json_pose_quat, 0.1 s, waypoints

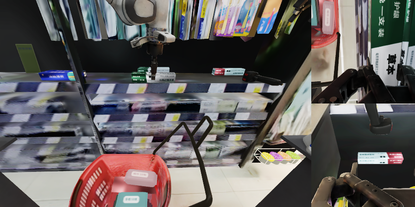R 348 -630 291, 46 1 -89, 0 100 0, 87. L 374 -3 48, 12 6 -99, 99 1 12, 35. Camera -217 -4 198, 88 -2 -47, -2 -100 1
{"right": {"position": [0.348, -0.630, 0.291], "rotation": [0.238, -0.002, 0.971, 0.002], "gripper": 0.087}, "left": {"position": [0.374, -0.003, 0.048], "rotation": [0.021, 0.699, 0.712, 0.063], "gripper": 0.035}}

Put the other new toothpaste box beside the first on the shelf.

{"left": {"position": [0.410, -0.006, 0.042], "rotation": [0.021, 0.708, 0.704, 0.062], "gripper": 0.000}}
